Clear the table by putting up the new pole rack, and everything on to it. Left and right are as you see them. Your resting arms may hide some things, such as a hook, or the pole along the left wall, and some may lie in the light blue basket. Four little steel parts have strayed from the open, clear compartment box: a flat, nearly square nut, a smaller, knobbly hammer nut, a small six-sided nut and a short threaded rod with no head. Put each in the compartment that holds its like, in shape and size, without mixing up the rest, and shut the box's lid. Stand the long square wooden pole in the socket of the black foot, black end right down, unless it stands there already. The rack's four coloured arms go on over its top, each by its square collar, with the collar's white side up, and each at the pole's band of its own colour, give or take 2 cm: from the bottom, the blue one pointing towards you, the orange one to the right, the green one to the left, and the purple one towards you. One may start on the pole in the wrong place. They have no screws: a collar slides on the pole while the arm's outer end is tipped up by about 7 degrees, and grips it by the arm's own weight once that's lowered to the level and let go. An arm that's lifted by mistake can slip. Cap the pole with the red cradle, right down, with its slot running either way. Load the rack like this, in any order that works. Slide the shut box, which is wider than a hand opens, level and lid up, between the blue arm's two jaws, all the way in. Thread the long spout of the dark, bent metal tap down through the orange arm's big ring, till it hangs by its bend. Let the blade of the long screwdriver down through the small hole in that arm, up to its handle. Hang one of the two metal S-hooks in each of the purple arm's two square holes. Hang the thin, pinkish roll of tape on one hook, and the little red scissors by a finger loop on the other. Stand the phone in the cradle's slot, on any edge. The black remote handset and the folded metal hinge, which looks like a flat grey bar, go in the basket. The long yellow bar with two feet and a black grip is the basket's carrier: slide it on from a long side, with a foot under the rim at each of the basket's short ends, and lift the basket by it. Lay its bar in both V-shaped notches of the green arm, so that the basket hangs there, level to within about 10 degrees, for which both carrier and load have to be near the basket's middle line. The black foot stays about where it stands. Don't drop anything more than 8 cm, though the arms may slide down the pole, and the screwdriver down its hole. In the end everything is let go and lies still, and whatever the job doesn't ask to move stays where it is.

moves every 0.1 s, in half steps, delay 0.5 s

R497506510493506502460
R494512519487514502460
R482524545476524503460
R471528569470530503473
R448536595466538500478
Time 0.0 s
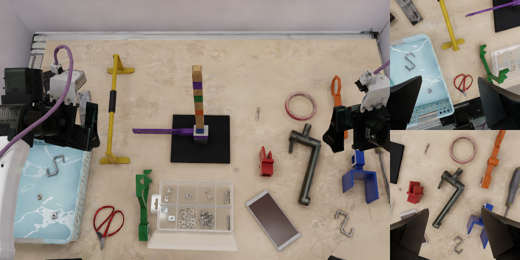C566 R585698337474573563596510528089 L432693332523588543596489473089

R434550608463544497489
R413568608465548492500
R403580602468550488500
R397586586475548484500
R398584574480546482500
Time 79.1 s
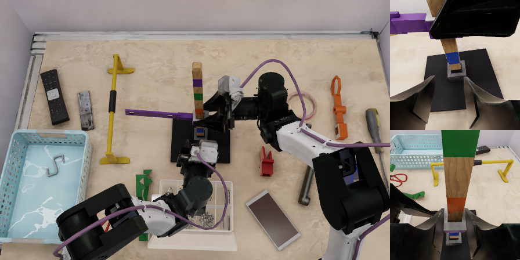C566 R498708351400509503503498600032 L500727342504510599599511495044

L499484498506496487500
L499488498505496491500
L498492499504496493500
L498496499
hold
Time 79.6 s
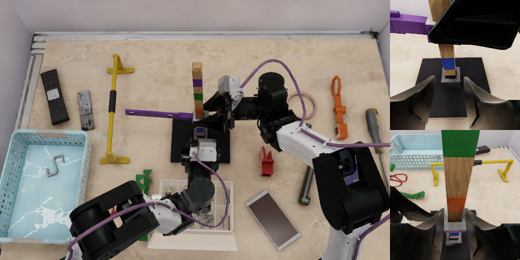C566 R498708351400509503503498600032 L501724343501505600600502498044

hold
L502504501
L502506501
L502504501
hold
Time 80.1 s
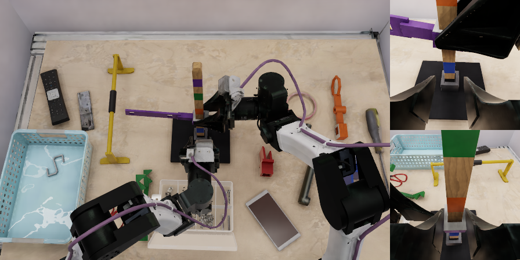C566 R498708351400509503503498600032 L501722343499502600600497501044

hold
hold
L503504509499504502500
L506508516
L504514535
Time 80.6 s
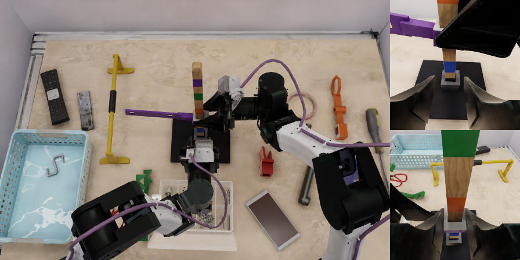C566 R498708351400509503503498600032 L501723343499502600600497501044

L505520547499504504500
L498520554
L495518553
L496516541
L499512531
L498508520
L498506512
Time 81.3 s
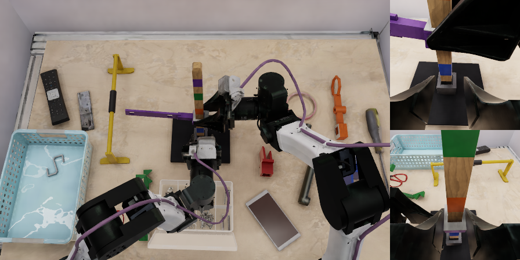C566 R498708351400509503503498600032 L502725348499502600600497501044

L498504508
L498504508
L498504508
L496504507
L496504507
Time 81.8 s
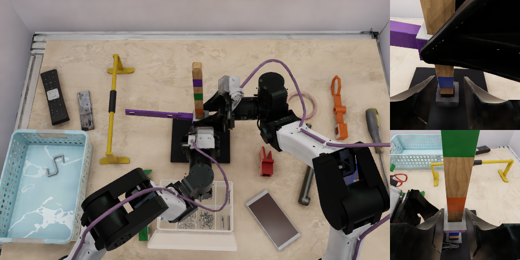C566 R498708351400509503503498600032 L502726353500502600600497500044

L497504503
hold
hold
hold
hold
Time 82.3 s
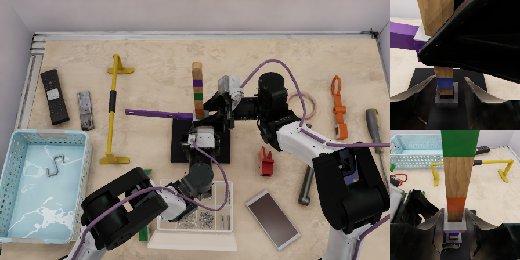C566 R498708351400509503503498600032 L502727354501502600600497499044

hold
L500498500500498500465
L500498500500498500465
L500498500500498500474
L502498501501500498490
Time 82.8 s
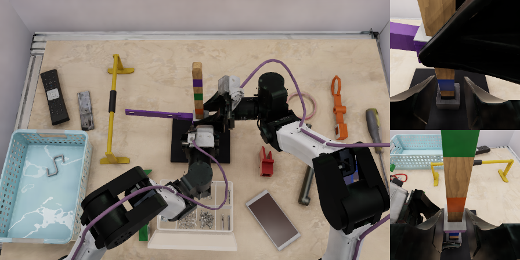C566 R498708351400509503503498600032 L502727354501503600600498499044

L502498501501500498490
L500498500501500498490
hold
hold
hold
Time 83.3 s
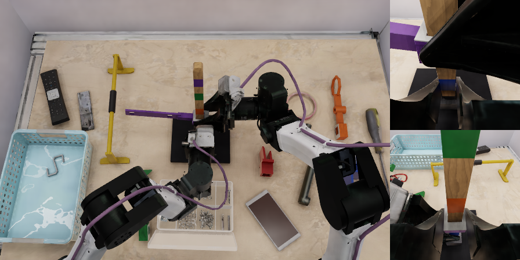C566 R498708351400509503503498600032 L501727354501503600600499500020

hold
R501494498
R501488498496500499490
R501478498
R501466498
R501454498
R499444498
R499436498506498502490
R499436498506498502490
R500438500506498502490
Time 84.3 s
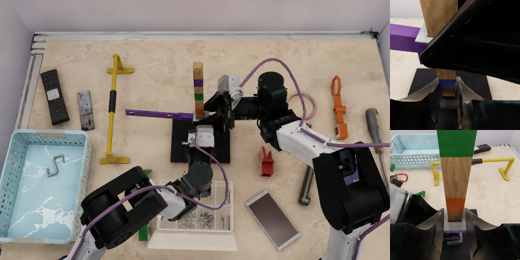C566 R498709351401510503503501600032 L501727354501503600600499500020

R501442498
R501442498505498504490
R501440498505498504490
R501438498507498504490
R499436498506498502490
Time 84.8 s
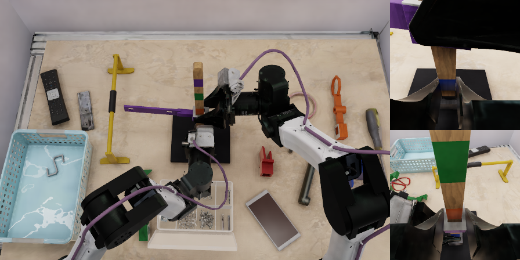C566 R498702352401511503503502600032 L501727354500503600600499500020

R499434498508498502490
R499432498508500502490
R501434498507500504490
R501436498507500504490
R501440498506500502490
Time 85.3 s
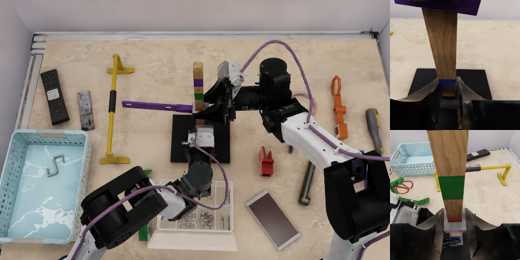C566 R498697352401511502503503600032 L501727354501503600600499500020

R501440498
R501438498
R501436498508500502490
R501434498508502502490
R502436499508502502490
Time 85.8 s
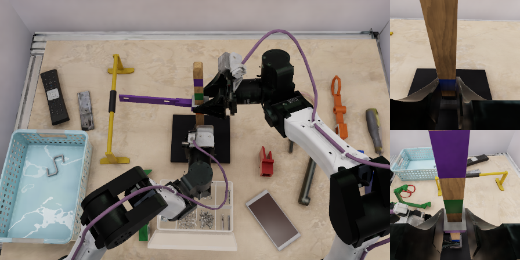C566 R498689352401511502502503600032 L501727354501503600600499500020

R502436499508502502490
R502436501507502504490
R501438498507500504490
R501436498507500504490
R501434498508500502490
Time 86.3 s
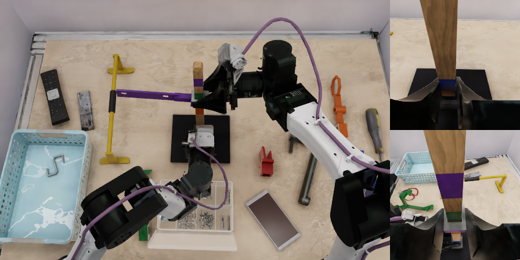C566 R497683352401511502502505600032 L501727354501503600600499500020

R501434498508502502490
R501436498508502502490
R502440499506502502490
R502440499506502502490
R502440501508502502490
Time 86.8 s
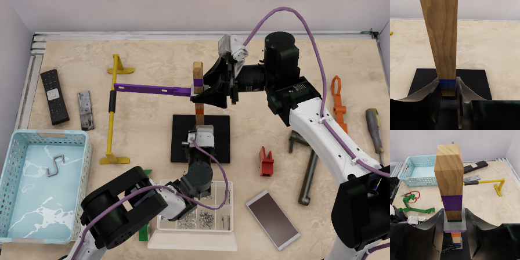C566 R497676352401511501502505600032 L501727354501503600600499500020

R501444498506502502490
R501448498
R501450498
R502454501
R500458500
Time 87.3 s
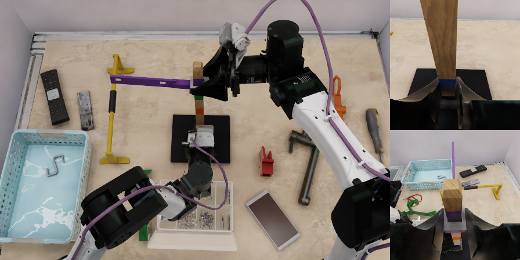C566 R497668353401511501502504600032 L501727354501503600600499500020

R500464500
R499468502
R499472504
R498474506
R496478507
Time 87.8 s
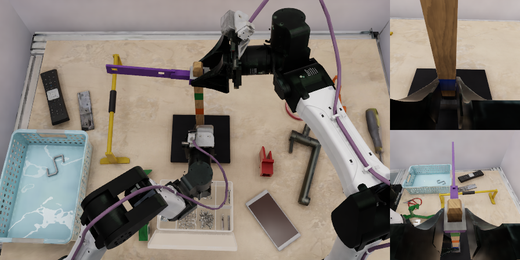C566 R497658352401510502503501600032 L501727354501503600600499499020

R496482507492498498490
R496488507490498497490
R495488509489498497490
R496490507487498496490
R495484509490498497490
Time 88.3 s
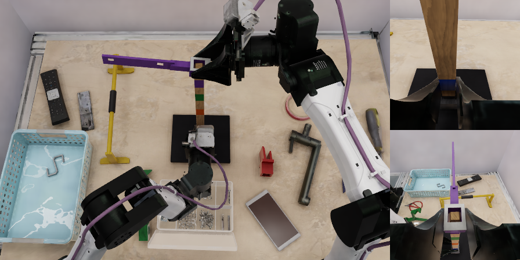C566 R498649352400509503503499600032 L501727354501503600600499500020

R495480511492498498490
R495494511492498498490
R493510508492498498490
R495530509489498497490
R495532511489498497490
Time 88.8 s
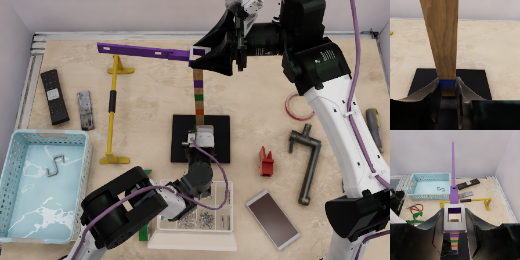C566 R498641352400509503503499600032 L501727354500503600600498500020

R495530511490498497490
R493530510490498497490
R493526510492498498490
R495522509494498498490
R496514505
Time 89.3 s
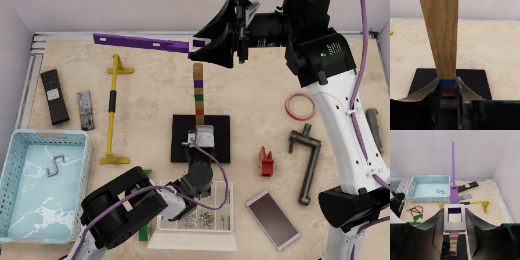C566 R498636352400508503503498600032 L501727354500503600600498500020

R498506499
R501496496
R502494494
R502492494
R501492496
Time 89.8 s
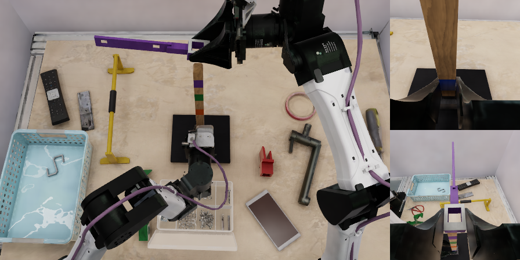C566 R497640354401510503503502600032 L501727354500503600600498500020

R501490496
R501488496
R501488496
R501488496
R501488496
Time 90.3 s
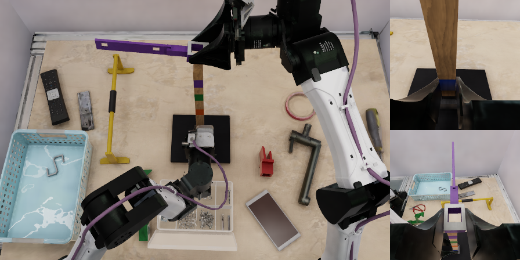C566 R497642354401510502502503600032 L501727354500503600600498500020

R501488496 L502500501500500500525
R501490496 L502500501500500500525
R503490497 L500500500499500502522
R501490496 L496506499498498506500
R501490496 L496508501496498507500
R501492496 L496508501496498507500
R503492497 L496508501496498507500
R501492496 L495506488498496506500
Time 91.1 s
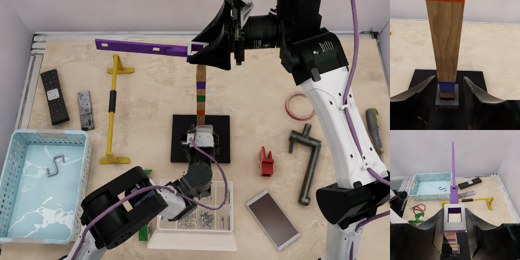C566 R497641354401510502502503600032 L502726354501501600600495499044

R501492496 L493504475499494504500
R501494498 L493500452
R501496498 L492502431
L494496429500498500500
L497482441
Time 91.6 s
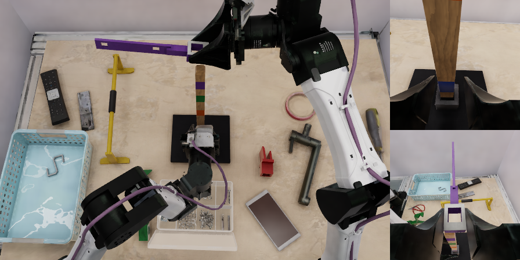C566 R497641354401510502502502600032 L502727354501502600600497499044

L493474469504496493500
L489476486504494493500
L489482495504494495500
L489484497503496497500
L490486497503496497500
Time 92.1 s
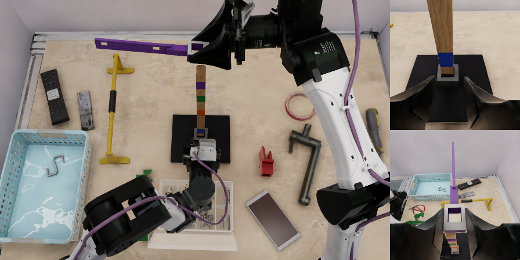C566 R497640354401510502502502600032 L503730343503505600600501497044

L490486497504496495500
L492486498504496495500
L496488499
L499494498
hold
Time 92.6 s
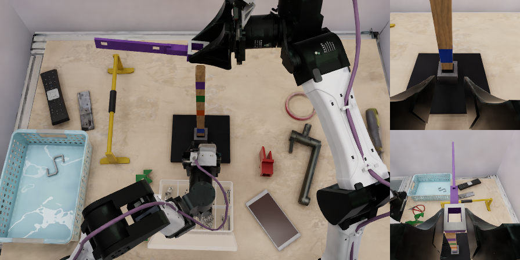C566 R497640354400510502502501600032 L502729342502504600600500498044

hold
L502504499
hold
hold
hold
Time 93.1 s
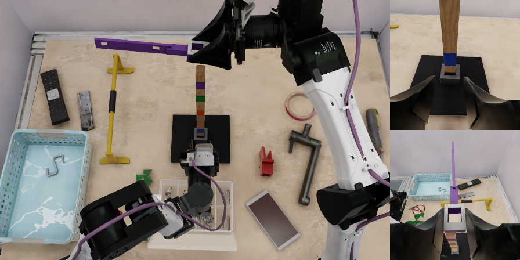C566 R497640354400510502502502600032 L501727342500502600600497501044

hold
R503488503510500501490
R507478504520500504490
R516456509539500508490
R524448518555500510490
R525486549558500507490
R530526582558502503490
R523596603533502495490
R513658617507502490490
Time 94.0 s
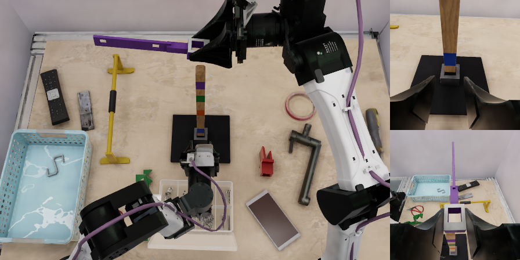C566 R497637353400508503502496600032 L501727342500502600600497500044

R501712623486500485490
R498744625475500484490
R506750612474500484490
R516742594477500485490
R521728575481498488490
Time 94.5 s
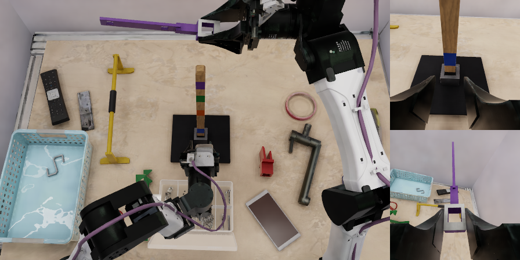C566 R502634360400504505504466594032 L501727342500502600600497500044

R525728562480496490490
R528734546480496492490
R531742534478494491490
R534744519475494493490
R537738509476494495490
